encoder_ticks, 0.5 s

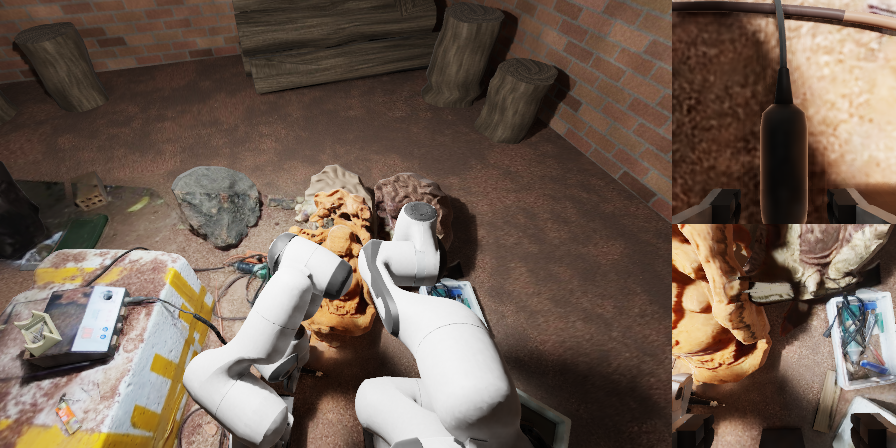R joints 0 -39 1 -158 0 121 45, 338 -193 473, 3 -2 -100, 1 -100 2, 77. L joints -29 58 10 -161 18 213 -75, 180 124 29, -12 3 -99, 98 -15 -13, 50. Camera -123 -29 1259, 63 3 -78, 5 -100 0
2043,1609,2060,253,2043,3427,2563,77,1713,2708,2160,215,2254,4471,1198,50

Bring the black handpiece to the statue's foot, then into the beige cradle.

2043,1609,2060,253,2043,3427,2563,77,1728,2733,2154,230,2253,4480,1211,52
